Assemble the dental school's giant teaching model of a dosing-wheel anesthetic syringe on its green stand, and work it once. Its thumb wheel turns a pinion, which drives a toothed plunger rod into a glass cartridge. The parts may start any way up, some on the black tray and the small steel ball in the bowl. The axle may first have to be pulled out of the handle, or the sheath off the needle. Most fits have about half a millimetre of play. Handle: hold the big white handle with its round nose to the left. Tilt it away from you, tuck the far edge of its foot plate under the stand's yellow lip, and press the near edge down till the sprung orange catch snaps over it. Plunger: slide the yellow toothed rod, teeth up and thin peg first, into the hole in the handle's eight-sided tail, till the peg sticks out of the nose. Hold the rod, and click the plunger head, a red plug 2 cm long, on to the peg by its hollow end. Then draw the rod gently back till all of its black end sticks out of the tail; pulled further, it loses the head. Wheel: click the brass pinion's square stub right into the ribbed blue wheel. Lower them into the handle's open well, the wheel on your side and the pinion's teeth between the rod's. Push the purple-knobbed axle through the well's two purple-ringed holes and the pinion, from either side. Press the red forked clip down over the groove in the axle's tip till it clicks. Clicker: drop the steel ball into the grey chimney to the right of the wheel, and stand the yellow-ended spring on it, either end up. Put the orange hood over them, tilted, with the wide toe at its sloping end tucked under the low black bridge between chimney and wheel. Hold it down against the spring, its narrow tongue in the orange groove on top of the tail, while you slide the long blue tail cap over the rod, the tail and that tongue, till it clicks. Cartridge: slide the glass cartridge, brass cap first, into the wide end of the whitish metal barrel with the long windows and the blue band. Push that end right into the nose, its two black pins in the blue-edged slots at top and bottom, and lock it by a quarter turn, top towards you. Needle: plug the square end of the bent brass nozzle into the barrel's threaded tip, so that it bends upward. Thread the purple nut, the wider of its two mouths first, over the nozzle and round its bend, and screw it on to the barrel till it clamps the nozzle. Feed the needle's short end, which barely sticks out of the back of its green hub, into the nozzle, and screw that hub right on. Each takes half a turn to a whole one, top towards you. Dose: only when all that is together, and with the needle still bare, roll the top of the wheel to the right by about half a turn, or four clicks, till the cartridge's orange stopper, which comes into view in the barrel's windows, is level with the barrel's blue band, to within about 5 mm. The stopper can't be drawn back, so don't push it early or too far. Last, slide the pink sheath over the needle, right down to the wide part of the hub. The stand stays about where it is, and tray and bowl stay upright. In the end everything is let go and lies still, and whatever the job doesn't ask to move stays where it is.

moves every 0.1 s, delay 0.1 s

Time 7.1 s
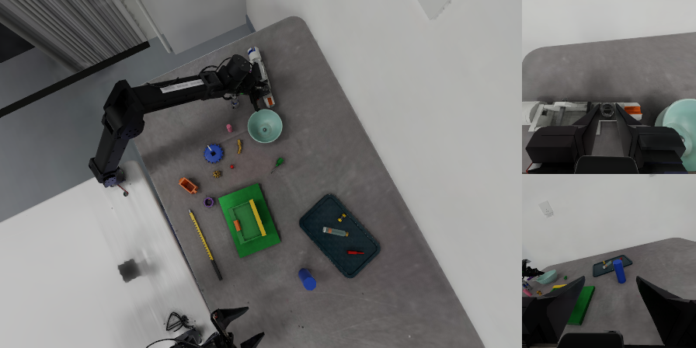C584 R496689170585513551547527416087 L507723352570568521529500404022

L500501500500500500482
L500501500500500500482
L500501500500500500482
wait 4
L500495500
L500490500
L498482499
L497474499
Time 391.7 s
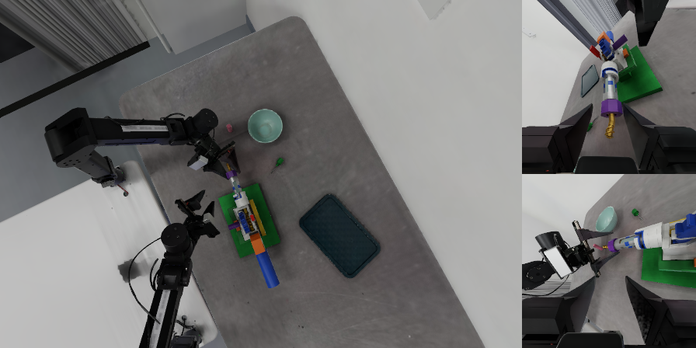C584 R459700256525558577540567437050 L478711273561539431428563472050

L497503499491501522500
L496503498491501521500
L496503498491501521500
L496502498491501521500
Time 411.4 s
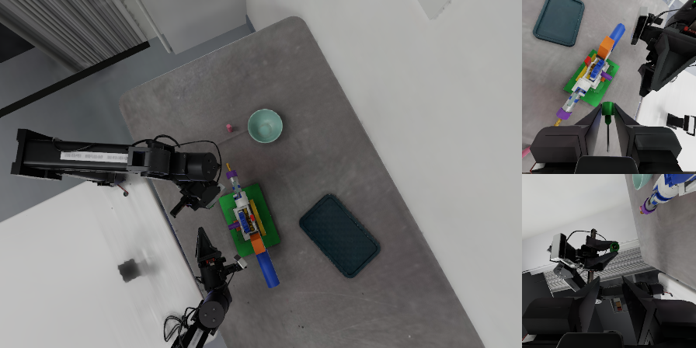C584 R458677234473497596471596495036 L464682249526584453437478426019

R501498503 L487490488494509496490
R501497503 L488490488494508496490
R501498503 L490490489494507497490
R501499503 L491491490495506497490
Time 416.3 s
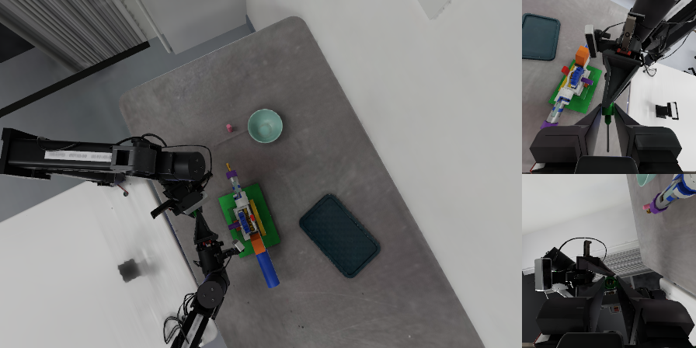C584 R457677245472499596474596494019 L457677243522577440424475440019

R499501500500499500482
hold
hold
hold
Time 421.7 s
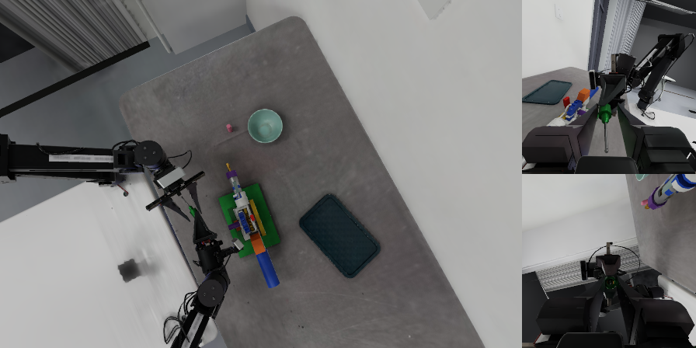C584 R455678244469500595474596492019 L456676241556511418421477443031

R504497500 L506500506500495500500
R504497500 L506500506500495500500
R504497501 L506500506500495500500
R504497501 L506501506500495500500
R504497500 L506501506500495500500
R504497500 L505501507500493500500
R504497501 L504502507500492499500
R504498501 L505502507501492499500
R504497500 L506501507500494500500
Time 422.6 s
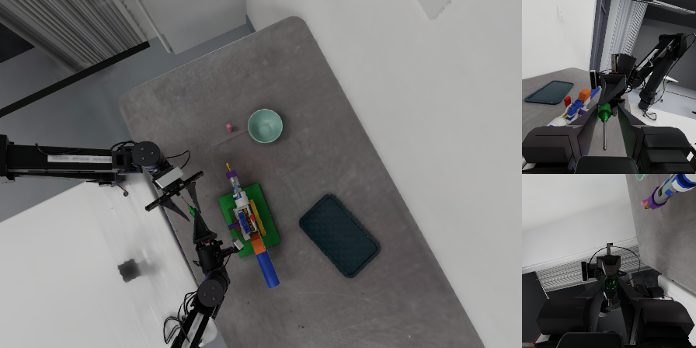C584 R455678244469500595474596492019 L456677241558510419422478441031

R504497501501503500490 L506501507500495501500
R504497501501503500490 L506501506500495501500
R504497501 L505501506500495500500
R504497500 L506501506500495500496
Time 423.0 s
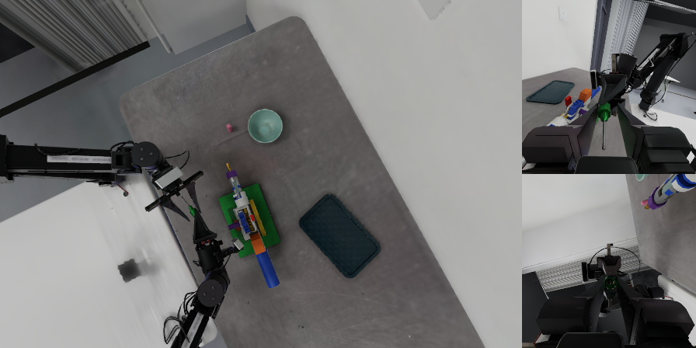C584 R455678245469500595474596492019 L456677241559511420423478440031

R504497500 L506500506500495500500
R504498500 L505501506500495500500
R504499500 L505501506500496501500
R504499500 L505501506500496501500
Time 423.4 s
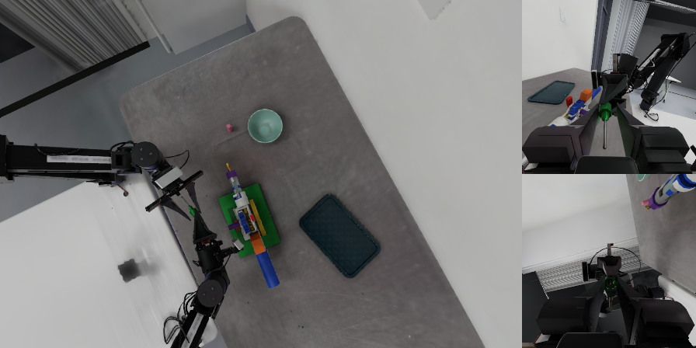C584 R455677245469500595474596492019 L456677241560510420423479440028

R503498500 L504501505500496501500
R503498500 L504500505500496500500
R504499500 L505500505500496500500
R504499500 L505501505500496500500
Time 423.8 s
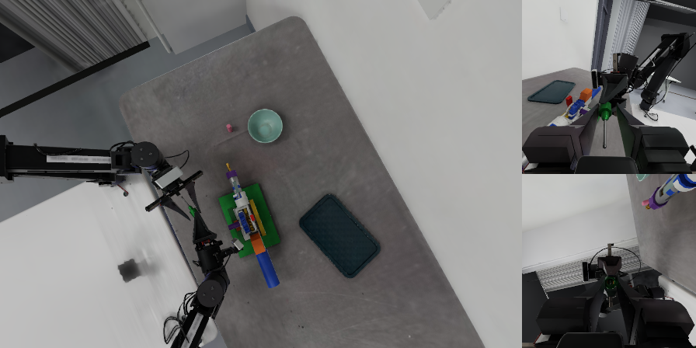C584 R455677245470499595474596492019 L456677241560511420423478440028

R504499500 L505501506500496500500
R504499500 L505500506500496500500
R504499500 L505500505500496500500
R504499500 L505500505500496500500
R503499500 L505500505500496500500
R502499501 L505500505500496500500
R502499501 L504500505500496500500
L504500504
L503500504
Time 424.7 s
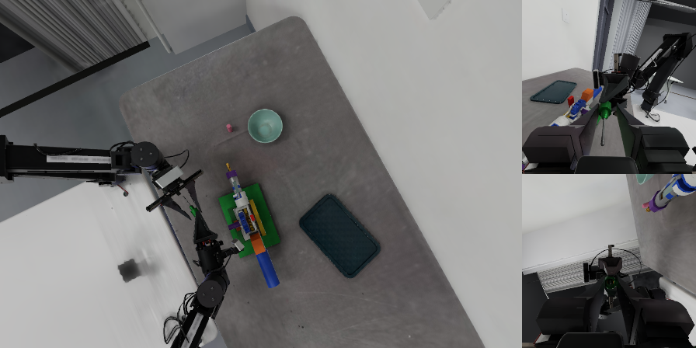C584 R456677245471499596474596493019 L457677242561511421424479438028

L502501503
L502501503
L502501503
L502501503
L502501503
L502501503
L502500503
L502500502
hold
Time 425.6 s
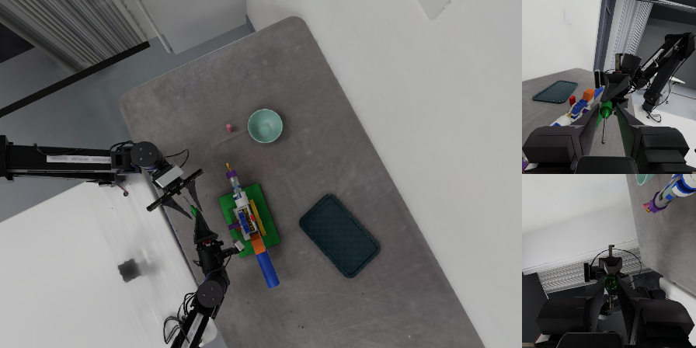C584 R457677245472499596474596493019 L457677242562511422425479437028

hold
L502500501499502501500
L504499501499504502500
L502498499499503501500
L500498499
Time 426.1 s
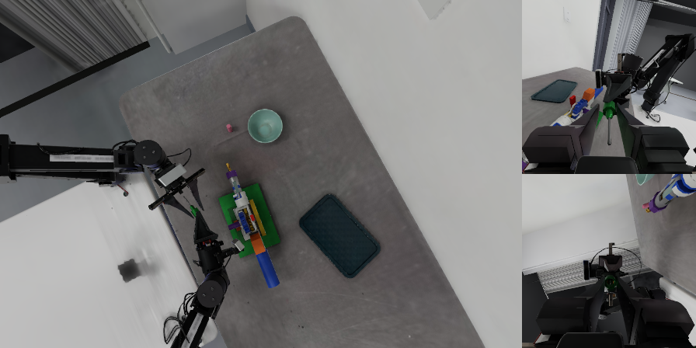C584 R457677245472499596474596493019 L458677243561511421424477439028

hold
hold
hold
L499499499500501500473
L499499499500501500473
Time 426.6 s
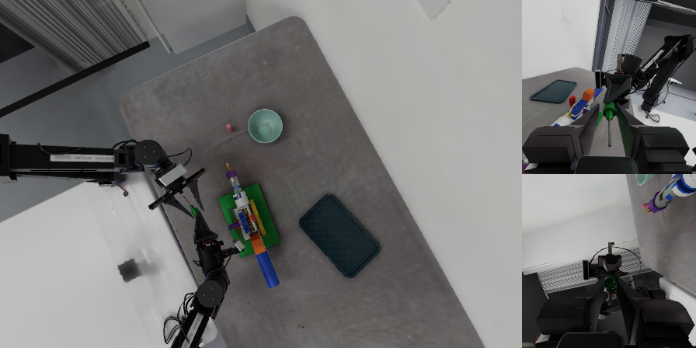C584 R457677245472499596474596493019 L458677242560511421424477439023

L500500500500500500483
L500500500500500500483
L500500500500500500483
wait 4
R500500500500500500514
R500500500500500500514
R500500500500500500512
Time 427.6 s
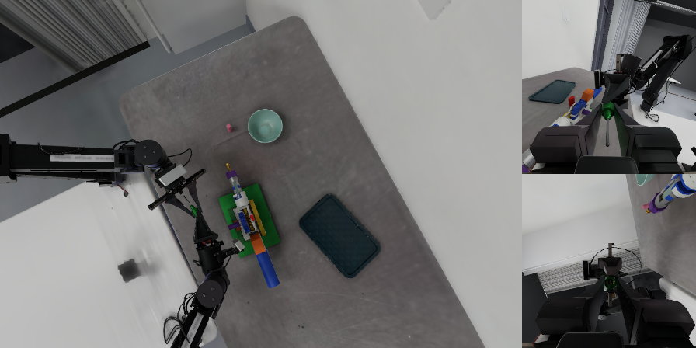C584 R457677245472499596474596493025 L458677242560511420424477440019

hold
hold
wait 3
R508503492496503498500 L495502513500500505490
R516506485491505496500 L491504526499499510490
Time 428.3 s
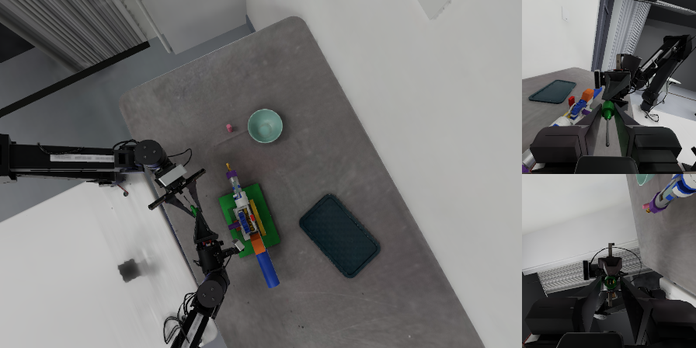C584 R457677244472500596474596493031 L458677243560511421424476440019

R518511489486507494500 L494507526498496515490
R515516497482508493500 L498511519497495518490
R515516501481508492469 L502512516496493519490
R516517501480508491469 L503512515496491519490
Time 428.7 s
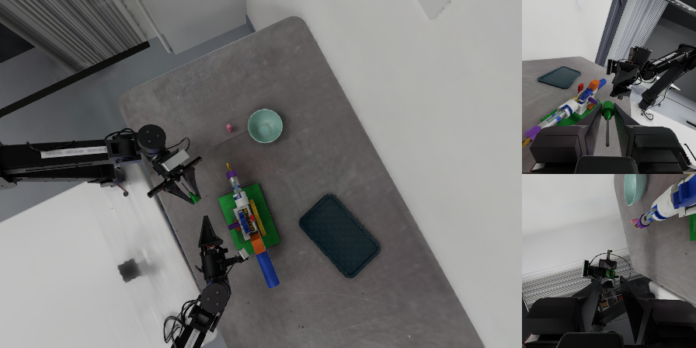C584 R462678241480516597480596480025 L456679252561520424434461436019

R515517501479505491482 L505512516495491520490
R514516501479503490500 L506513518494492520490
R514517500478501490500 L506514518494493521490
R513518499478500491500 L505514517493494521490
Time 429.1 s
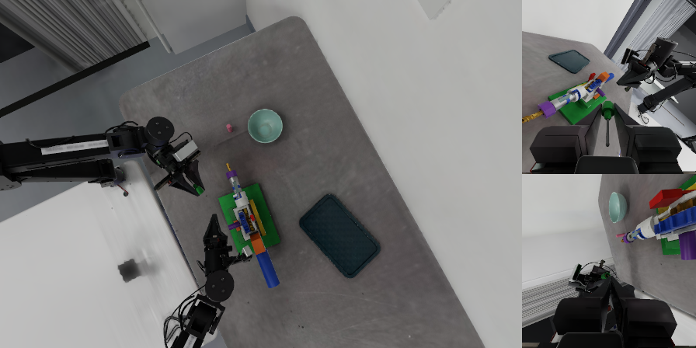C584 R468681243488540591489591459000 L458683258563530428452442434019

R513517499478498491500 L505513517492495520490
R512517499478497491500 L505513517492495520490
R512516498478496491500 L504512515491496520490
R512516497478495492500 L503511515490496519490
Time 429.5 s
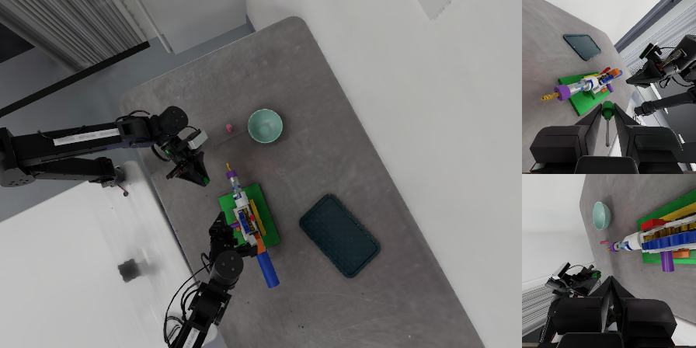C584 R473684244491562578500578438000 L461688265559539430474427437019

R511516497478494492500 L503511515489496519490
R511516496478493492500 L503511514489496519490
R511515495478492493500 L503511514489496519490
R511515494478491494500 L503510514489496519490
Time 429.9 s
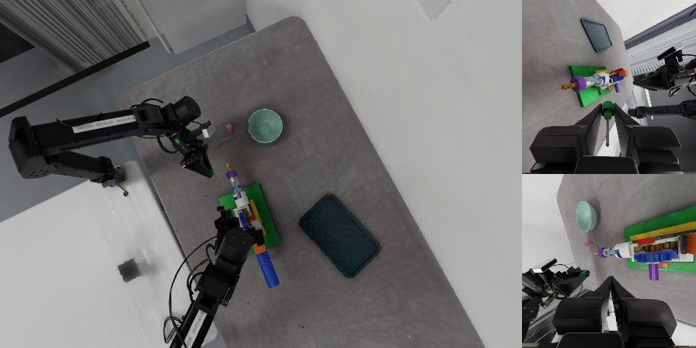C584 R477687245492580560512561421000 L463693271553545428497416446019

R510515494478491495500 L503510514488496518490
R509515494478490495500 L503510514487496518490
R509514493478489496500 L503510514487495518490
R509514492479488497500 L503509514487495518490
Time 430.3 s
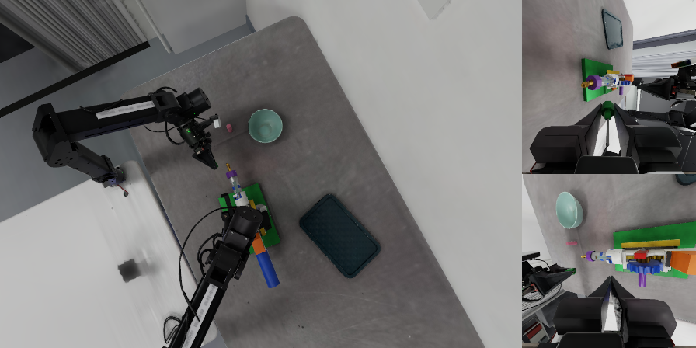C584 R481689246492592539525540412000 L465697278547546425521412458019

R505512491485492498500 L503509514486496518490
R501509490491496499500 L503510514485496519490
R500504493496499500500 L502510512486497518490
R501504496497500500500 L502508510487498516490
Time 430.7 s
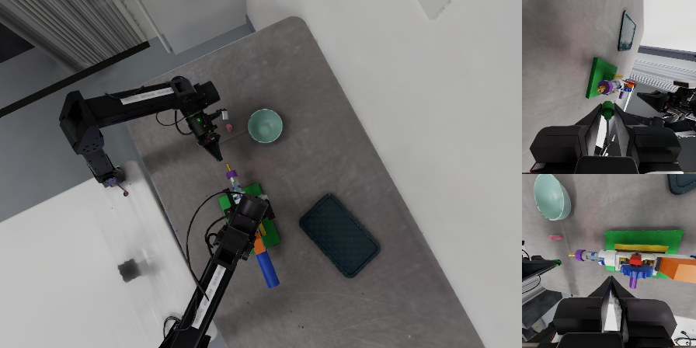C584 R483692245491596526534528410000 L468702284542545421542413473019

R501504496497500500500 L501505507490499512490
R501504496497500500500 L501505501492500508490
R501506496497500500500 L503505497494500505490
R501506496497500500500 L504505495495500504490
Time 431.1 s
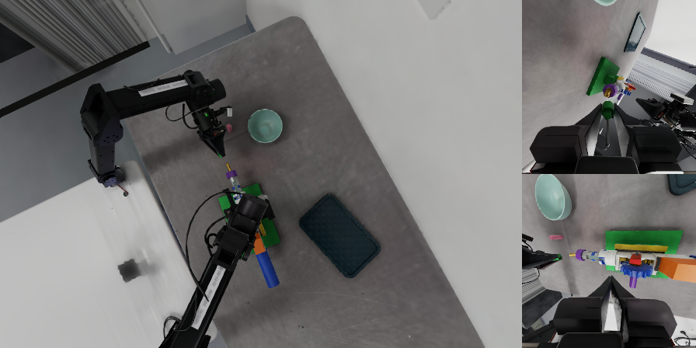C584 R483691245491596526534528410000 L469704287537542417554418482019

R501506496497500500500 L504504495496500504490
R501506496497500500500 L504504496496500504490
R501506496497500500500 L504505496495500504490
R501506496497500500500 L503504496495500504490
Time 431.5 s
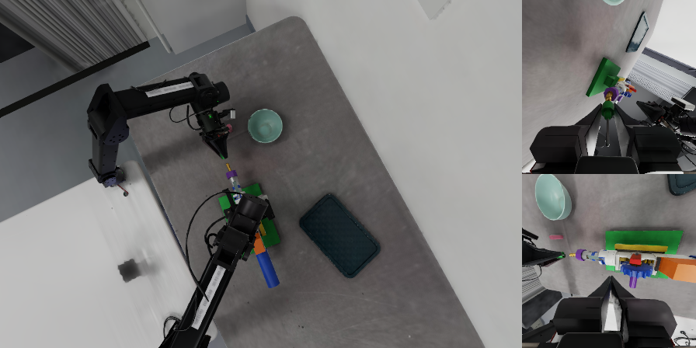C584 R483691245491596526534528410000 L471707286535541416557419484019

R501505496497500500500 L501502497496500503490
R501504497 L499500498497500502490
R500502498 L499499498
L499499498
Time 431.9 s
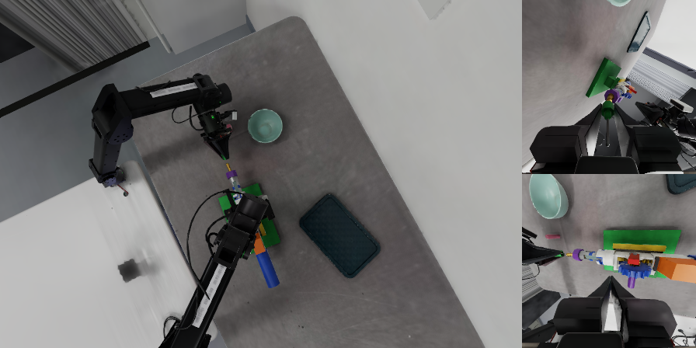C584 R483692245491597524535526410000 L471708286534540415559420486019

L499499498
L499499498
L499499498
hold
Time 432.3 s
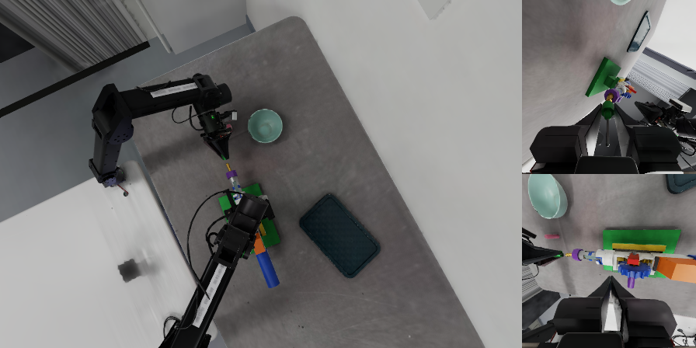C584 R483692244491597524535526410000 L471707286534540415559421487019

hold
hold
hold
L501500497
